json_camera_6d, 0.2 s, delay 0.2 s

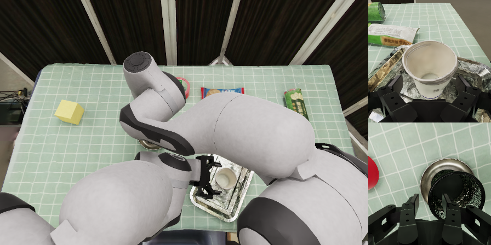R -113 -24 813, 0 37 93, -30 89 -36, 38. L 128 206 774, 81 27 52, -8 93 -36, 85. Camera 852, 1 -37 -93
{"right": {"position": [-0.113, -0.024, 0.813], "rotation": [0.955, 0.276, -0.106, -0.296, 0.886, -0.357], "gripper": 0.038}, "left": {"position": [0.128, 0.206, 0.774], "rotation": [0.580, -0.255, -0.773, -0.077, 0.928, -0.364], "gripper": 0.085}}

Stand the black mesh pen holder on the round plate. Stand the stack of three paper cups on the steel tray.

{"right": {"position": [-0.113, -0.042, 0.767], "rotation": [0.956, 0.274, -0.105, -0.294, 0.884, -0.364], "gripper": 0.038}, "left": {"position": [0.086, 0.187, 0.732], "rotation": [0.579, -0.257, -0.774, -0.081, 0.926, -0.368], "gripper": 0.085}}
